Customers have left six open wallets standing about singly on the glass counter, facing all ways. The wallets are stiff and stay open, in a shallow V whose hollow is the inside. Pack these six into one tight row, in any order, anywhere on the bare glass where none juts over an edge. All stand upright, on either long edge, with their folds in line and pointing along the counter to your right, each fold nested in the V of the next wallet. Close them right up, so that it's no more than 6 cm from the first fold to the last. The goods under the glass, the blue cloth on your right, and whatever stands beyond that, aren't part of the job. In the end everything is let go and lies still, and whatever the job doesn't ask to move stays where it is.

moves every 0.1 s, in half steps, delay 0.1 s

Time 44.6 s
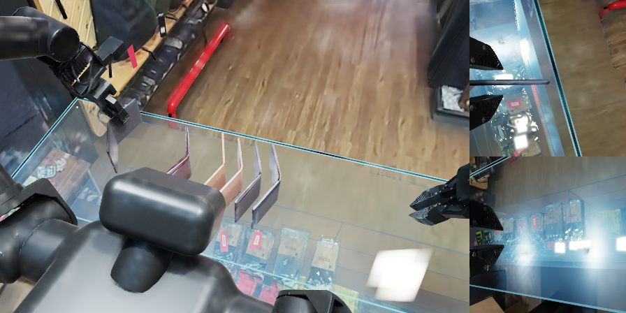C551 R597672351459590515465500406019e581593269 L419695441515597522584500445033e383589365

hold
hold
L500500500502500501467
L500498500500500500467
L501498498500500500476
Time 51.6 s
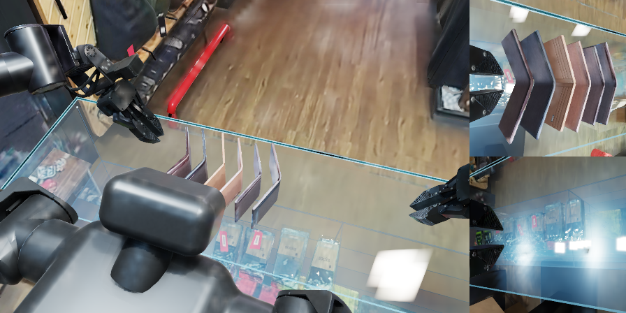C551 R597672351459590515465500406019e581593269 L453679409555582484472500404019e358614360

hold
hold
L516524494500500500540
L529550488500500500540
L527588482499502502540
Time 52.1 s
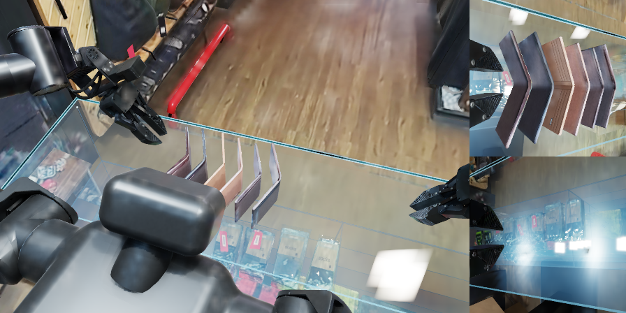C551 R597672351459590515465500406019e581593269 L456681409556582486473501404038e358614361

L523612484498502503539
L510618485495502504528
L499614487496502502517e511538531
L505590489496500502506e514532529
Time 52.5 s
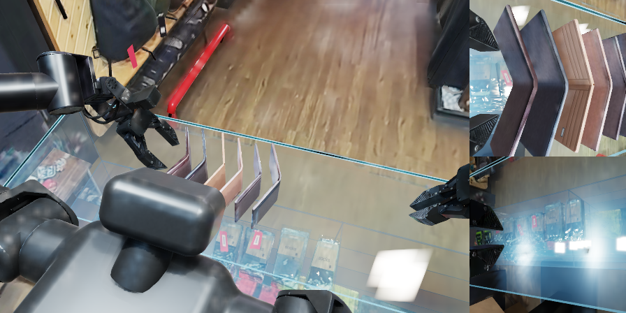C551 R597672351459590515465500406019e581593269 L460698407556582486472502404080e361616366

L518570483
L538538482
L550518478
L558506478
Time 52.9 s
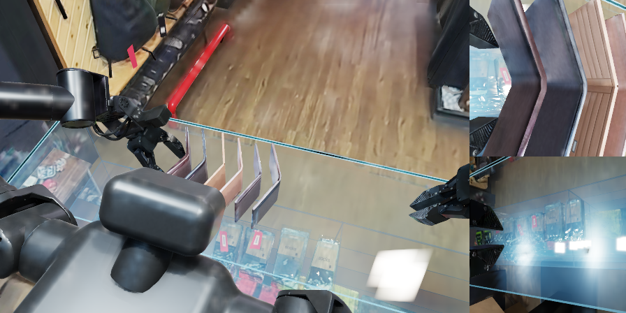C551 R597672351459590515465500406019e581593269 L464712405556582485473501404086e365619372

L557506476
L557506476
L557506476
L559506477
